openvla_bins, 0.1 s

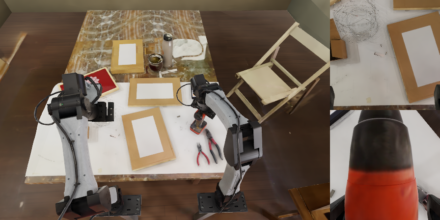R 202 -1 945, 25 26 93, 78 51 -35, 77. L -251 13 718, -2 8 100, 100 -2 2, 98. Camera 929, 2 -56 -83

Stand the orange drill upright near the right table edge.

127 128 128 129 127 128 90 128 128 128 128 128 128 255
